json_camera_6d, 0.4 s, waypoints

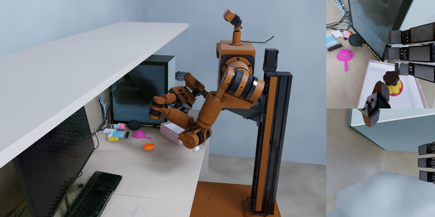R 100 -84 2319, -56 75 35, 41 62 -67, 114, tips -129 -30 147, -226 -162 112, -203 -195 108, -176 -221 95. L 78 39 2006, -58 73 37, -13 -53 84, 23, tips -133 63 126, -136 107 117, -93 115 120, -70 140 109. Camera 867, 0 -94 -34
{"right": {"position": [0.100, -0.084, 2.319], "rotation": [0.720, 0.236, 0.652, 0.406, 0.619, -0.673], "gripper": 0.114, "thumb": [-0.129, -0.030, 0.147], "index": [-0.226, -0.162, 0.112], "middle": [-0.203, -0.195, 0.108], "ring": [-0.176, -0.221, 0.095]}, "left": {"position": [0.078, 0.039, 2.006], "rotation": [-0.806, -0.437, -0.399, -0.126, -0.531, 0.838], "gripper": 0.023, "thumb": [-0.133, 0.063, 0.126], "index": [-0.136, 0.107, 0.117], "middle": [-0.093, 0.115, 0.120], "ring": [-0.070, 0.140, 0.109]}}

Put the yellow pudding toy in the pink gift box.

{"right": {"position": [0.099, -0.086, 2.318], "rotation": [0.720, 0.236, 0.652, 0.407, 0.618, -0.672], "gripper": 0.114, "thumb": [-0.129, -0.030, 0.147], "index": [-0.225, -0.162, 0.112], "middle": [-0.203, -0.194, 0.109], "ring": [-0.175, -0.220, 0.096]}, "left": {"position": [0.077, 0.051, 2.010], "rotation": [-0.809, -0.435, -0.394, -0.124, -0.530, 0.839], "gripper": 0.023, "thumb": [-0.132, 0.063, 0.127], "index": [-0.136, 0.107, 0.117], "middle": [-0.093, 0.116, 0.119], "ring": [-0.071, 0.140, 0.109]}}
